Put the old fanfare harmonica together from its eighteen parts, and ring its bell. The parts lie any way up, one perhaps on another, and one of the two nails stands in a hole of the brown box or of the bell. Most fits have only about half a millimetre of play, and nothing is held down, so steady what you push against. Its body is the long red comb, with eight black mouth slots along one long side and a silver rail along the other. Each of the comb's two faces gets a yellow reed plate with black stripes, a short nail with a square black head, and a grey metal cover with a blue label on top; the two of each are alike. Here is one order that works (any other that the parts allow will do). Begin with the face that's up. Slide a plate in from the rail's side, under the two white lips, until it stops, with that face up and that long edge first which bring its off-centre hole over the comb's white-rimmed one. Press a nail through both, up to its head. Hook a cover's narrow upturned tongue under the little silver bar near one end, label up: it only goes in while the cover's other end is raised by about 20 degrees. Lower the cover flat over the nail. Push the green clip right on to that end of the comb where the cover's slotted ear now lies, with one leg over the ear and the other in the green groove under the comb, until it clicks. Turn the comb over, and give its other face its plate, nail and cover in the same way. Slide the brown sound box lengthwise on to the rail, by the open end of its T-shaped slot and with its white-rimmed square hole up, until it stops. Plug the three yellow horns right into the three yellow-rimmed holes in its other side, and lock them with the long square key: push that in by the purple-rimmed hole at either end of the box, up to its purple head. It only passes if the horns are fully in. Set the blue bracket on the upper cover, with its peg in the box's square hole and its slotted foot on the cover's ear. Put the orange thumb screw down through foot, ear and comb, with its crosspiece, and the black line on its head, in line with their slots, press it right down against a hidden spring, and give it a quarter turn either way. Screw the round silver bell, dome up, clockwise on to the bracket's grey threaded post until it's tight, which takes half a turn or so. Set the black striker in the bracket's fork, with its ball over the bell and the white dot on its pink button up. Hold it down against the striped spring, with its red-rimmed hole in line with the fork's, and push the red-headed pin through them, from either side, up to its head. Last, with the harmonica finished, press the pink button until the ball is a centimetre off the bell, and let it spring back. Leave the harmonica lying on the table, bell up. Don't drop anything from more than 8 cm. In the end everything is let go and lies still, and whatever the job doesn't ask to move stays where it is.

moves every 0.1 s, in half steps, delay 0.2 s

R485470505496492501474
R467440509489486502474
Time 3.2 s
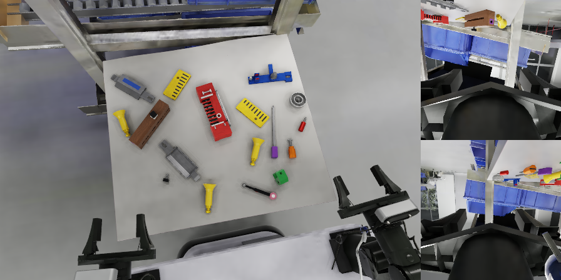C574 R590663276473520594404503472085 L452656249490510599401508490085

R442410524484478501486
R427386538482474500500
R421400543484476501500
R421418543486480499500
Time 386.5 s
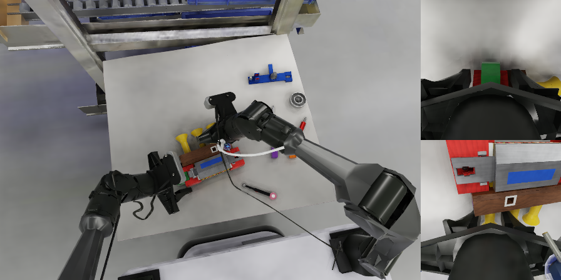C574 R505684304468594512411474464036 L485685274557579524459502591058

R502504502 L498508498
R502504502 L498506498
R502504500 L499506496
R502506500 L501506496
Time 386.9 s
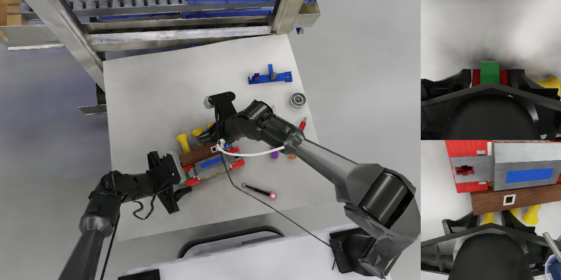C574 R505684304467594512411473464036 L485685274556579524459502591058

R502506500 L500506498
R502506502 L500506498
R502506502 L501504496
R502506502
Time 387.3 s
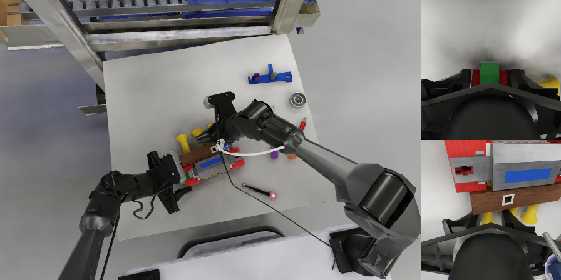C574 R505684303467594511411473463036 L485685274556579524459502591058

R502504502
R502502502
hold
hold
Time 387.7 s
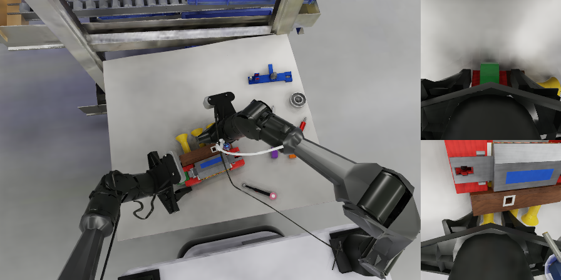C574 R505685304468594511411474464036 L485686274556579523459502591058

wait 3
R504480499 L496492499
R509462496 L492486498
R521438496502502498500 L492480498
R533416499504506499500 L492474498
R554418505505514497500 L492472500
R573432512506520493500 L489470504
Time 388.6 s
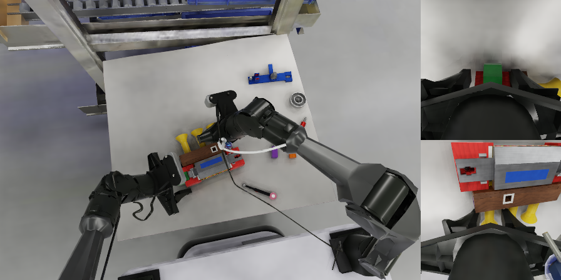C574 R508677303469594511410474465036 L484685272556580522460503592058

R579450513506522489500 L491472504
R588472511505526485500 L489470504500496498500
R594486510504528482500 L485468503
R594496512504528482500 L485468503500494500500
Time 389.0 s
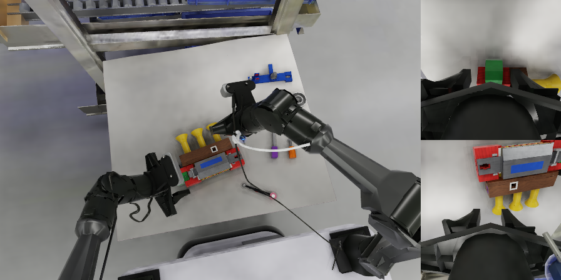C574 R518669305473595516406478473036 L484682272556580522460503592058

R596508512502528480500 L476466499497488503500
R598518511502528480500 L468464495495480505500
R592522507501528478500 L462464494495476505500
R589536507501526478500 L459466493494470507500
